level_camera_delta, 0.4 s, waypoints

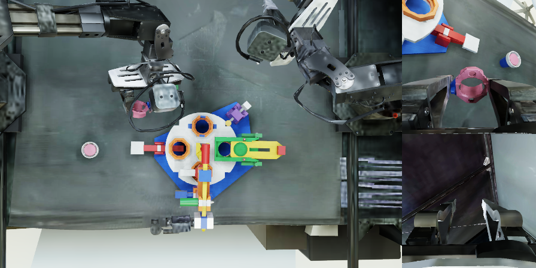R 160 583 268, -39 38 84, -29 81 -50, 43. L -94 766 86, -23 73 -64, -88 -43 -18, 43. Camera 852, 6 100 3, 100 -6 0

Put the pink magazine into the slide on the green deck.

R414483447536453516507 L549423522443482480457
